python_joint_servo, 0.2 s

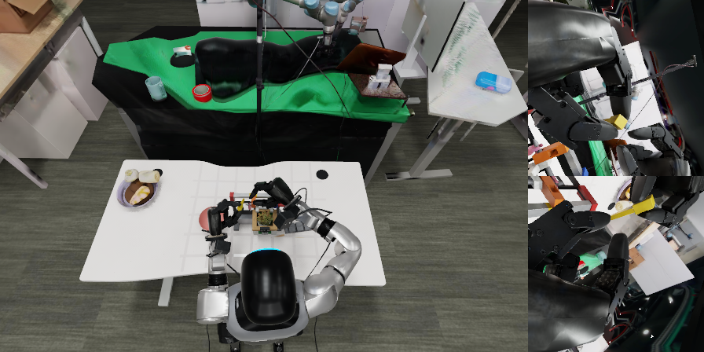R joints -58 -53 58 -2 23 -13 -22, 323 18 327, 0 89 -45, 52 39 76, 15, tips -8 76 126, 2 100 124, -44 50 62. L joints -5 0 0 -19 12 -10 6, 301 62 321, 36 -92 13, -52 -31 -80, 10, tips -14 -79 123, -12 -99 123, -52 -47 58. Camera -146 11 1138, 57 -3 -82, -7 -100 -1
right.servo_j([-1.020, -0.923, 1.007, -0.031, 0.401, -0.220, -0.380])
right.gripper.move(0.015)
right.move_thumb(-0.008, 0.076, 0.126)
right.move_index(0.002, 0.100, 0.124)
right.move_middle(-0.044, 0.050, 0.062)
left.servo_j([-0.093, -0.007, 0.000, -0.328, 0.206, -0.171, 0.108])
left.gripper.move(0.010)
left.move_thumb(-0.014, -0.079, 0.123)
left.move_index(-0.012, -0.099, 0.123)
left.move_middle(-0.052, -0.047, 0.058)

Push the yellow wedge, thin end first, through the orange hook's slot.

right.servo_j([-0.969, -0.950, 1.006, -0.030, 0.356, -0.267, -0.436])
right.gripper.move(0.022)
left.servo_j([-0.099, 0.019, 0.007, -0.322, 0.207, -0.185, 0.094])
left.gripper.move(0.000)
